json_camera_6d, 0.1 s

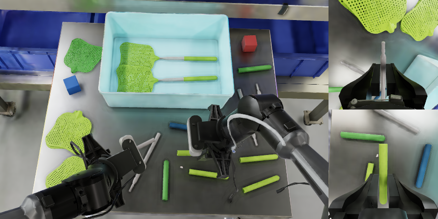R 86 99 807, -37 42 83, -6 -90 43, 12. L -126 121 790, -3 -5 100, -43 -90 -5, 9. Camera 842, 3 -41 -91
{"right": {"position": [0.086, 0.099, 0.807], "rotation": [-0.926, -0.114, -0.359, -0.057, -0.900, 0.432], "gripper": 0.012}, "left": {"position": [-0.126, 0.121, 0.790], "rotation": [-0.903, 0.429, -0.003, -0.428, -0.902, -0.055], "gripper": 0.009}}

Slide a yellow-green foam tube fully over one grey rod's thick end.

{"right": {"position": [0.080, 0.101, 0.800], "rotation": [-0.913, -0.174, -0.368, -0.006, -0.898, 0.439], "gripper": 0.006}, "left": {"position": [-0.128, 0.108, 0.783], "rotation": [-0.965, 0.261, 0.015, -0.258, -0.942, -0.215], "gripper": 0.000}}
